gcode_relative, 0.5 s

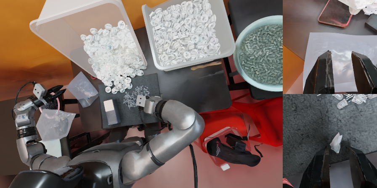R 170 -199 15, 4 3 -100, 93 -36 2, 20. L 331 244 115, 44 -62 -65, -81 -59 1, 20. Camera 181 -269 696, 7 20 -98, -20 -96 -21

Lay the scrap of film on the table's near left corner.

T1 G91 G1 X0.2 Y4.6 Z0.3 A-0.9 B-0.4 C-4.9 S20.2
T2 G91 G1 X0.0 Y0.0 Z0.0 A0.0 B0.0 C0.0 S20.0
